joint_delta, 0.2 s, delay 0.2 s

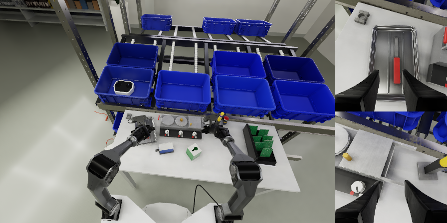R joints 4 104 -71 13 21 -24, 479 -244 120, 63 12 -77, 29 -95 9, 38. L joints -27 99 -68 41 38 -72, 431 191 120, 57 17 -80, 27 -96 0, 38. Camera -57 22 953, 62 1 -79, 6 -100 3

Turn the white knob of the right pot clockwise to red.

R541500456544661432501 L500500500499500501501
